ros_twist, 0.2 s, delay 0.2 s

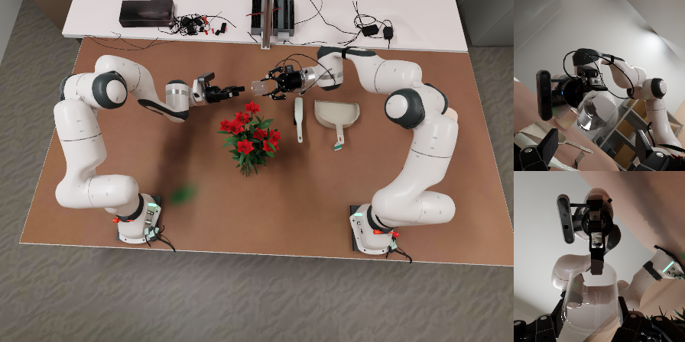R 517 -11 245, -32 95 3, -66 -21 -72, 61. L 518 83 212, -2 -95 31, -74 23 63, 84. Camera -184 -8 1227, 31 1 -95, 5 -100 1

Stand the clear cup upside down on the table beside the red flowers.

right_twist: {linear: {x: -0.010, y: 0.016, z: -0.090}, angular: {x: -0.66, y: -0.07, z: 0.06}}
right_gripper: {position: 0.060}
left_twist: {linear: {x: -0.002, y: -0.006, z: -0.001}, angular: {x: 0.00, y: 0.00, z: 0.00}}
left_gripper: {position: 0.084}
